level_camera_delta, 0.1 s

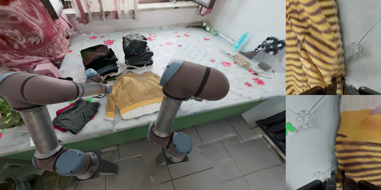R 297 820 667, -1 97 26, -100 0 -5, 11. L -345 823 701, 23 95 23, -97 21 12, 11. Camera 844, 0 79 61, 100 0 0

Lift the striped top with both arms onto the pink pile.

R497498499500500500489 L501498500500500500490
